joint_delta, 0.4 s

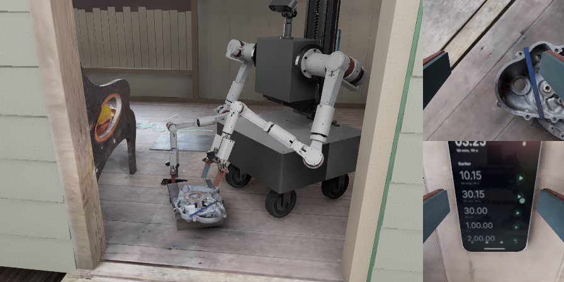R joints 110 -79 -83 -65 8 86 25, 476 -424 21, 1 1 -100, -59 -81 -1, 77. L joints -117 -77 143 -110 -9 103 -59, 621 241 329, 41 3 -91, 8 -100 0, 77. Torso joints 21. Base. Camera 1294 1423 1000, -47 -81 -34, -87 50 0

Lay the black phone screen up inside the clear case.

R501500500514499487499501 L500500500500500500500501 B500500500
